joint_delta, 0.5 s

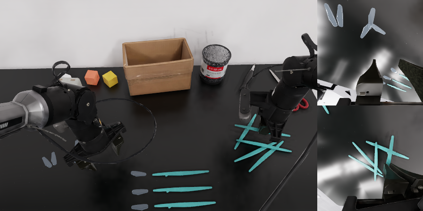R joints 8 111 -72 4 53 -69, 361 -250 41, 1 0 -100, 97 -25 1, 6. L joints -25 102 -59 -5 50 -55, 281 164 47, -2 -8 -100, 59 -81 5, 60. Camera 22 29 593, 61 0 -79, -1 -100 -1

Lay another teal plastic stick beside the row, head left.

R524485495499518410494 L579481509537513789501
